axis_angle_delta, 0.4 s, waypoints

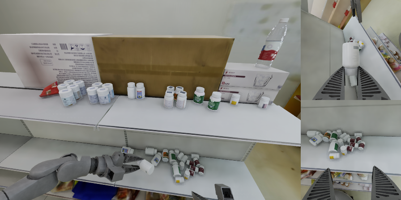R 351 -258 130, 67 1 -74, -1 -100 -2, 119. L 455 82 231, 40 -73 -56, -57 28 -78, 37. Base. Camera 59 24 855, 86 0 -50, 0 -100 0

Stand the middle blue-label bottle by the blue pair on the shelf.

right position: 0.0 0.0 0.0; rotation: -0.82 0.49 0.30 0.4
left position: -7.0 -1.3 8.5; rotation: -0.25 -0.59 -0.76 21.4; gripper: 0.0
base: 0.0 0.0 0.0
